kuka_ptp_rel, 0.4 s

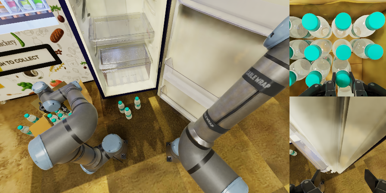R joints -140 -76 -45 -130 112 -45, 151 -451 723, 48 1 -88, -1 -100 -2, 88. L joints 134 -89 115 -116 -90 -98, 235 632 162, 0 0 -100, 61 79 0, 30. Camera -179 -5 1087, 52 4 -85, 5 -100 -1

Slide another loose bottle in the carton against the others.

L: GRIP(45.4)
